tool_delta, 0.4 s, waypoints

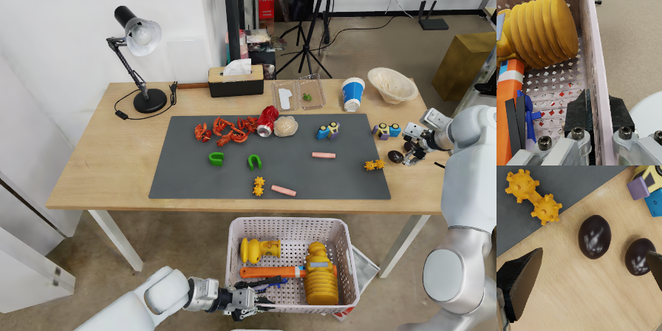R 464 764 648, -9 86 51, 59 -36 72, 82. L 19 881 217, 82 57 2, -4 10 -99, 4. Camera 863, -4 78 62, 100 5 0

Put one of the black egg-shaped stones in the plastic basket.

R485507569508516513492 L500500500500500500496
